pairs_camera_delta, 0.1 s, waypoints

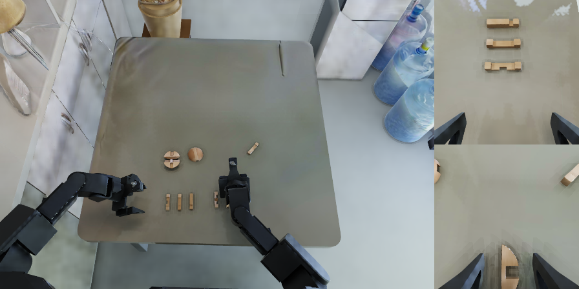R 52 121 1203, -7 -25 97, 99 -9 5, 47. L -251 184 1123, 63 34 70, 2 89 -45, 81. Camera 1154, 1 -45 -89

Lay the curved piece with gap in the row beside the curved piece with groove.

R: position x=+2 y=+12 z=+9 rotation rx=-1.3 ry=+0.3 rz=+0.2 grip=+1 | L: position x=+1 y=+0 z=-1 rotation rx=+0.0 ry=-0.2 rz=-0.5 grip=+1
